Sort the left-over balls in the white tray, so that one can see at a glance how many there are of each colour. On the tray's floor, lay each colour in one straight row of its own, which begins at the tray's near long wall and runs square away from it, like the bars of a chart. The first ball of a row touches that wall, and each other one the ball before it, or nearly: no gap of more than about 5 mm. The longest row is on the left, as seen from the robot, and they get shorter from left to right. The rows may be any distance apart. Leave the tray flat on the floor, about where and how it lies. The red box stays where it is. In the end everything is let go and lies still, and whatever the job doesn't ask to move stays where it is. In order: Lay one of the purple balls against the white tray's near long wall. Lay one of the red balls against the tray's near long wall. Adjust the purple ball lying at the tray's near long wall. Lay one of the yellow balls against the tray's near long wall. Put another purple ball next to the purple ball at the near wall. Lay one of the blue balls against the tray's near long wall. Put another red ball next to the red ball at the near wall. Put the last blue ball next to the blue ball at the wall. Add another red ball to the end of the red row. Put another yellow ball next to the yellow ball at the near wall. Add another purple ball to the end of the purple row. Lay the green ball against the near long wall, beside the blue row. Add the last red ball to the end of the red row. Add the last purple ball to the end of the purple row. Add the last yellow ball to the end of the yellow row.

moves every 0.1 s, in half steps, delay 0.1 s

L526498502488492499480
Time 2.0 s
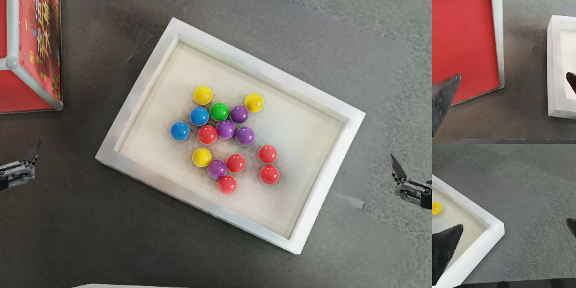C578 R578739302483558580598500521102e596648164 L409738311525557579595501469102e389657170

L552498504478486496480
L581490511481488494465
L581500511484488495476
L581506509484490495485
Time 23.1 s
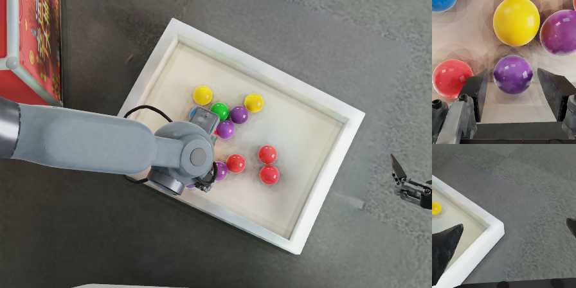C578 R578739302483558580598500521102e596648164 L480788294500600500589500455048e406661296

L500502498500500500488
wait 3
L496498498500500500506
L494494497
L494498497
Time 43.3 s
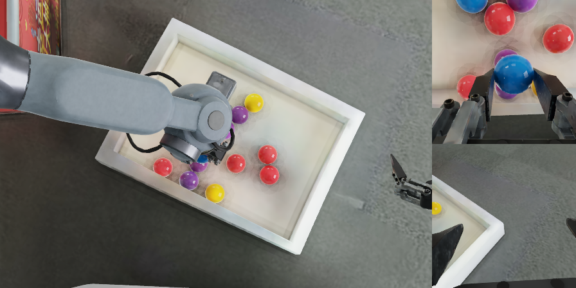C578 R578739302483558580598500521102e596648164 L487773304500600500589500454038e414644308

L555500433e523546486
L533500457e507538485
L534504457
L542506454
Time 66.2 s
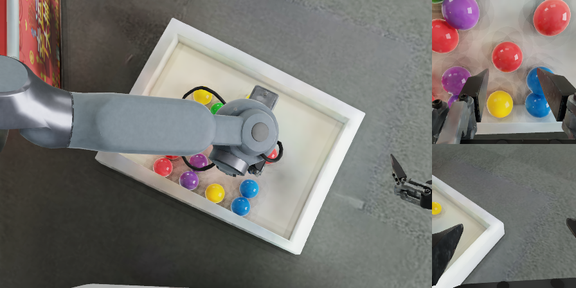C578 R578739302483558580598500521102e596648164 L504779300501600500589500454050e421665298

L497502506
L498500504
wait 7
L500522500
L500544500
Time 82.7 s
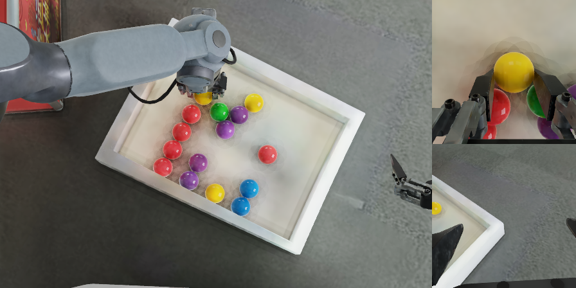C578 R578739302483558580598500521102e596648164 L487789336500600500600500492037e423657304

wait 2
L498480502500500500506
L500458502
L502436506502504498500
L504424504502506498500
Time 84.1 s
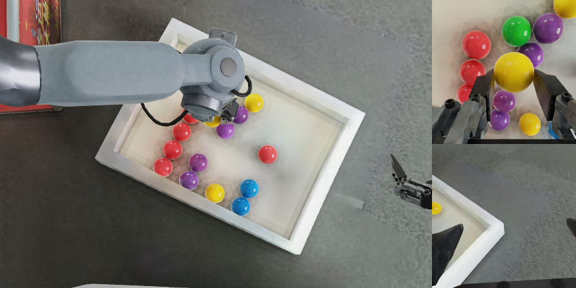C578 R578739302483558580598500521102e596648164 L492773319500600501597500475037e415652304

L516506432498514500500e499526486
L516508432500514500500e500532482
L520508430498510498500
L519514438500512498500
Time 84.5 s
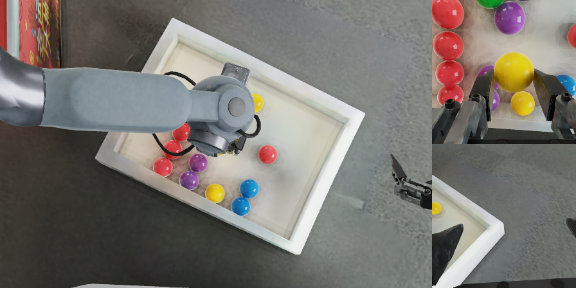C578 R578739302483558580598500521102e596648164 L495774306500600500594500466037e415656302

L515520443500516500500
L508516457498512500500
L502526482498508500500e503524486
L498536496500508500500e502528482
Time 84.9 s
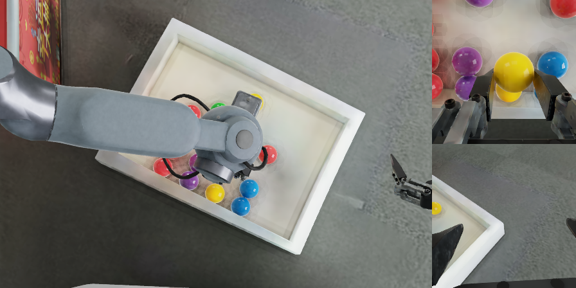C578 R578739302483558580598500521102e596648164 L498777297500600500591500458037e417660301

L497540492
L498530496500504500500
L496524496
L496520494
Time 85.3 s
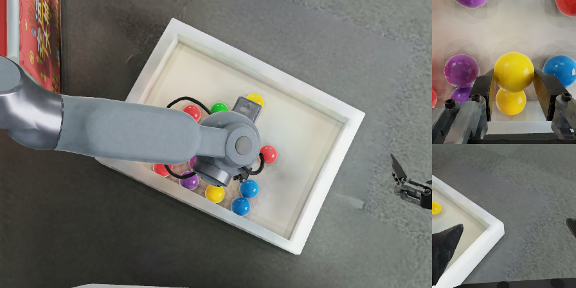C578 R578739302483558580598500521102e596648164 L498784297501600500589500455037e418663299

L498518494
L496518494
L496516494
L498510496
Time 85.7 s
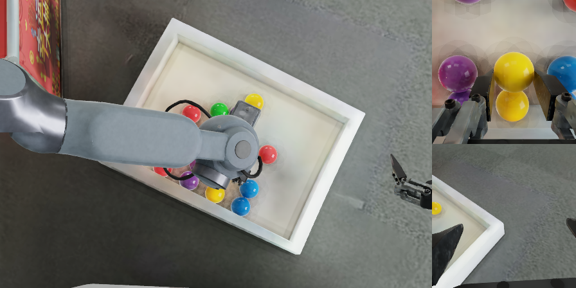C578 R578739302483558580598500521102e596648164 L497787296501600500589500455037e419665298

L500508498
L500510498
L498508496e499510492
L498504496e497510492
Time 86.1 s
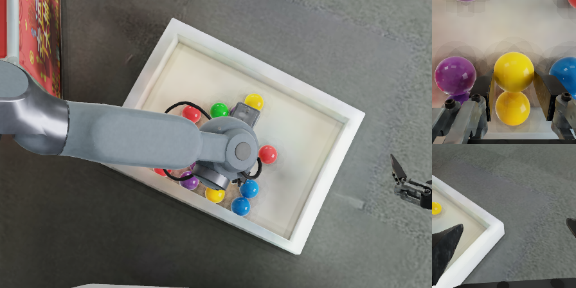C578 R578739302483558580598500521102e596648164 L497788296500600500589500454037e419665297

hold
hold
hold
L496500498
L496496496
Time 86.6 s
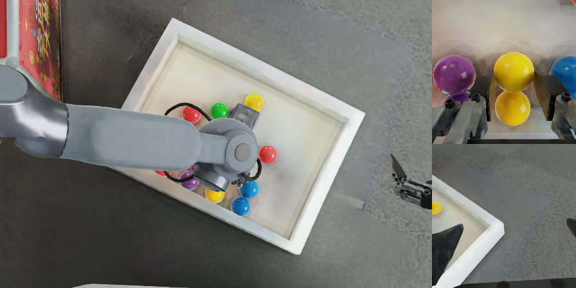C578 R578739302483558580598500521102e596648164 L497789296500600500589500455037e419666296

L498500496
L502504498
L502504500
hold
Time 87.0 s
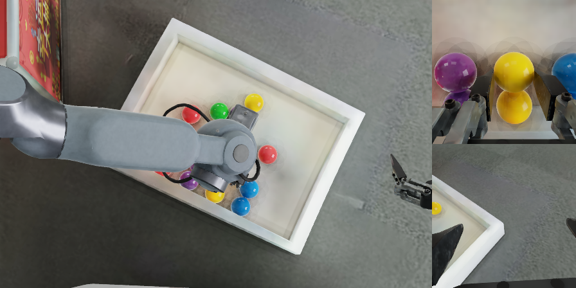C578 R578739302483558580598500521102e596648164 L496789295500600500589500454037e418666296

hold
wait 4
L498500500500500500514
L498500500500500500514
L500500500500500500510
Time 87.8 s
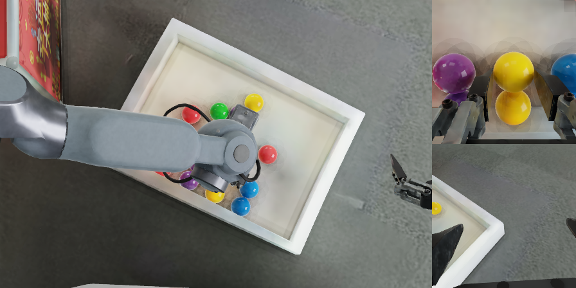C578 R578739302483558580598500521102e596648164 L497789295500600500589500454044e419667296

hold
hold
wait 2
L498484500
L498468500
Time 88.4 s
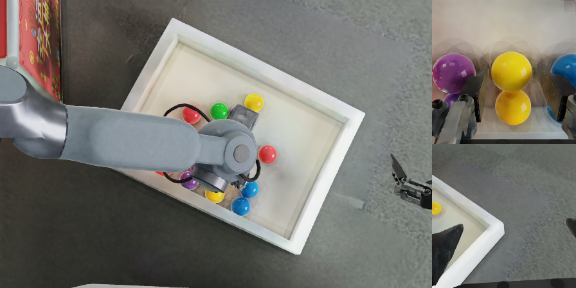C578 R578739302483558580598500521102e596648164 L497789295500600500589500454050e418666296

L502448504
L504436504500498500500
L507446530500494498500
L509460555502490498500e491486507
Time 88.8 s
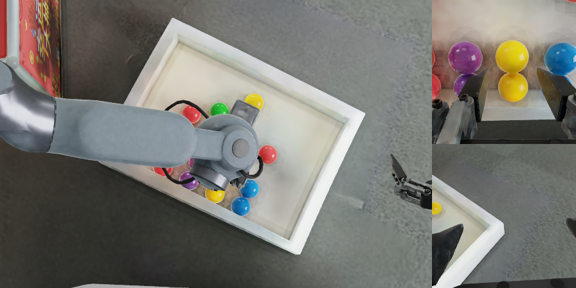C578 R578739302483558580598500521102e596648164 L496779295500600499590500456050e416663298

L504478574502490500500e499492506
L506492570500492500500
L503498562500492500500
L502498550
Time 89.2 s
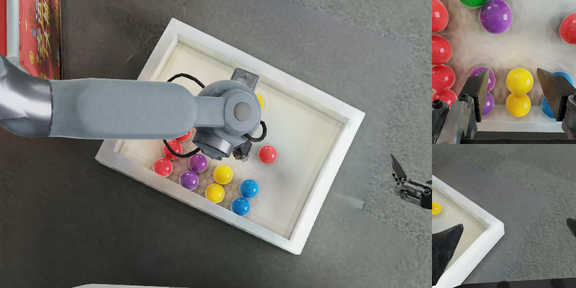C578 R578739302483558580598500521102e596648164 L497776307500600499592500461050e416661300

L501498530
L502502522502496500500
L504506520
L504508522e513490509
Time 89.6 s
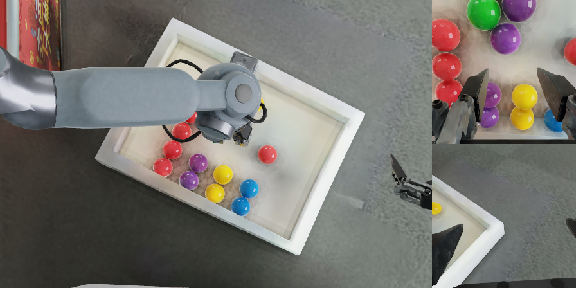C578 R578739302483558580598500521102e596648164 L497776313500600500593500463050e417660301

L502508518500498500500e513488511
L498506520500496500500
L498506518
L499504516
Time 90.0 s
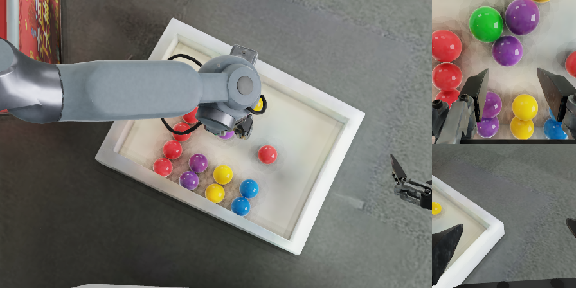C578 R578739302483558580598500521102e596648164 L498778316501600500594499465050e419659302

L501504516500498500500
L501502512
L501498506
hold
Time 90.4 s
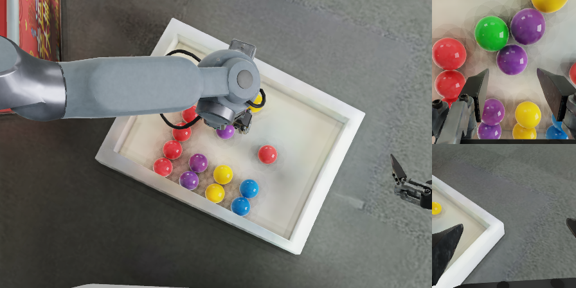C578 R578739302483558580598500521102e596648164 L498779319500600500594500466050e420659302

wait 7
L500522500
L500546500
L496556494
L494554495
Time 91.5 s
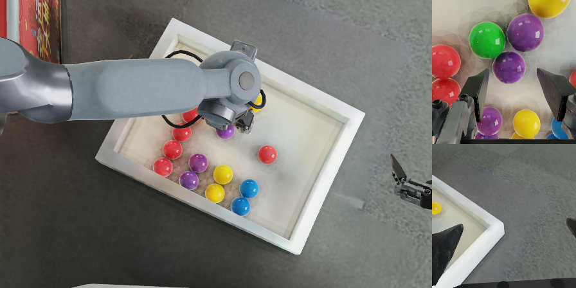C578 R578739302483558580598500521102e596648164 L499784319501600500594499466050e422661301

L496532498500500502483
L494514497500500502483
L498504498500500500488
L498504498
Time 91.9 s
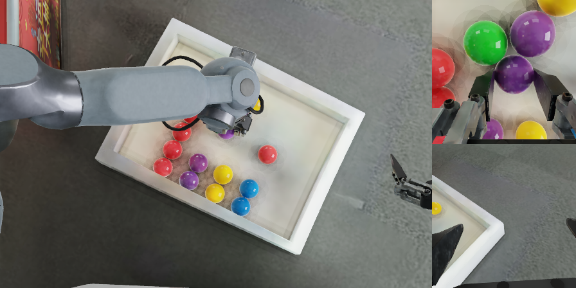C578 R578739302483558580598500521102e596648164 L498788319501600500594499466038e424663300

L498504498
L496504498
L496482498500500502506
L496462498
L504438502
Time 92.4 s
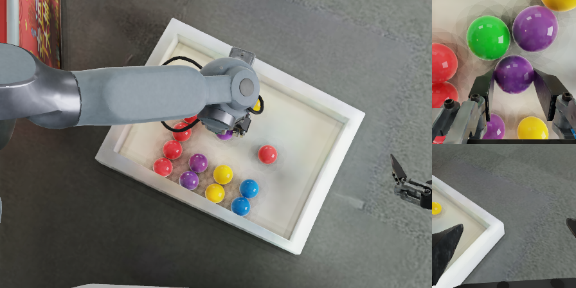C578 R578739302483558580598500521102e596648164 L497786318500600499594500466038e423662300

L504426502502504498500
L489446489502508498500
L472470476500512498500
L457502466498512500500
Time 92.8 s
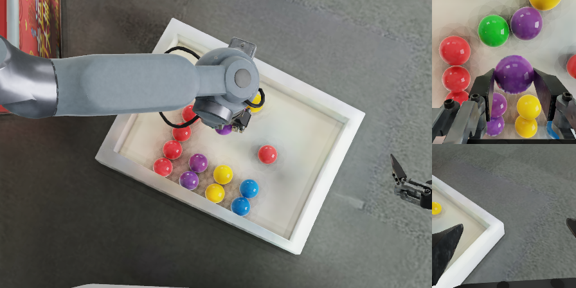C578 R578739302483558580598500521102e596648164 L496775318500600500593500463038e417657302

L457518466500512500500
L474536474500510500500e496496500
L490544481498506502500e516500505
L494538499500504502500
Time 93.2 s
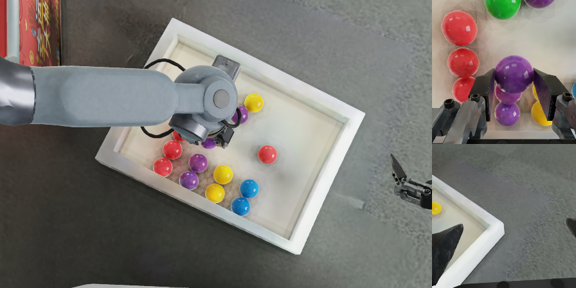C578 R578739302483558580598500521102e596648164 L490779312501600500590499456038e412656302

L494532502500504500500
L492528495
L495524492
L496520494e514498505
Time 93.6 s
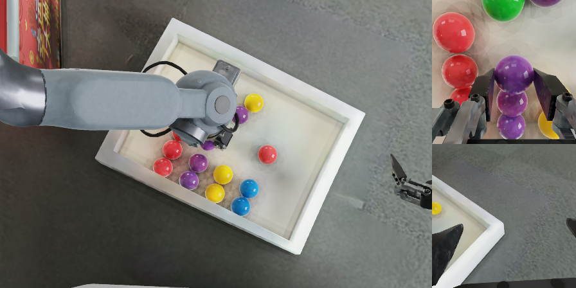C578 R578739302483558580598500521102e596648164 L490784312501600500589499454038e415657302

L496520494e515496507
L496516500
L496510500
L498510498
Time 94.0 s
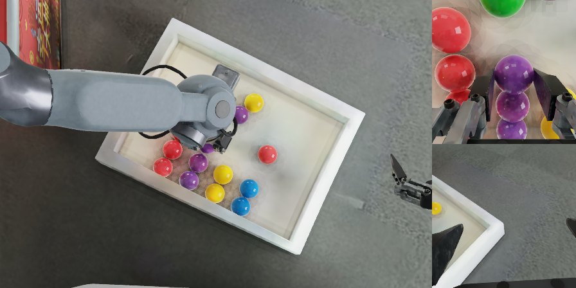C578 R578739302483558580598500521102e596648164 L489787312501600500589499454038e417657302

L498514496
L498510496
L498506496
L500504498
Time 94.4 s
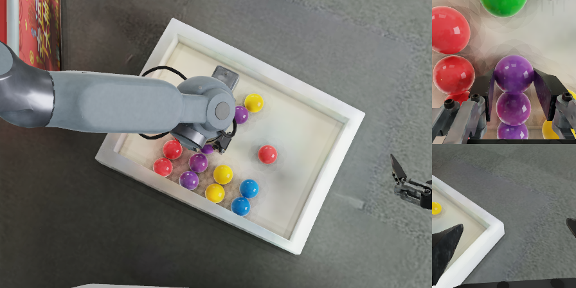C578 R578739302483558580598500521102e596648164 L489788311501600500589499454038e417658302

L500504498
L500504498
L498504498
L498504496
L498502496
L498502496
L498504498
L498504498
L498502498
L498502498500500502514
L498504498500500502513
L500504498500500500510
